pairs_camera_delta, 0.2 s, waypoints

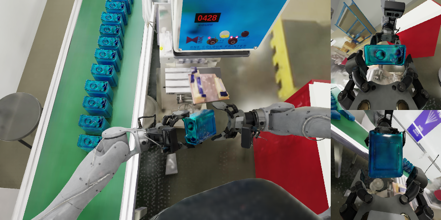R 156 43 766, -100 6 1, -6 -96 -29, 120. L 85 64 730, 97 -19 16, 16 97 19, 103. Camera 920, 0 -37 -93

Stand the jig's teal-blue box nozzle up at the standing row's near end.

R: position x=+33 y=-3 z=+0 rotation rx=+0.2 ry=+0.2 rz=+0.3 grip=+1 | L: position x=-8 y=+2 z=-6 rotation rx=-1.6 ry=-1.2 rz=-1.6 grip=-29
